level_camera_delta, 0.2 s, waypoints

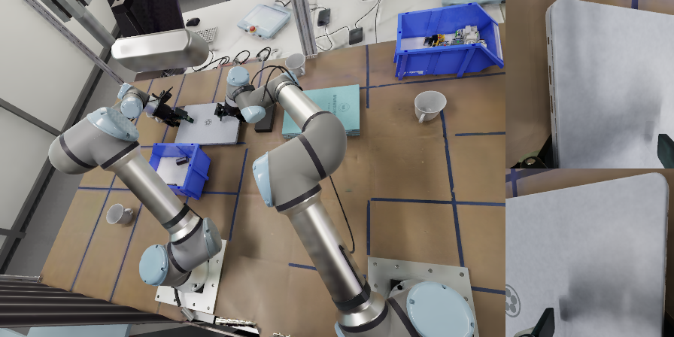R -425 885 714, -48 87 8, 86 49 -16, 88. L -647 882 751, 49 87 -8, 86 -49 -15, 88. Camera 927, -30 84 44, 94 34 0

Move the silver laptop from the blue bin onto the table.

R497504499500500501500 L502507501500500499499
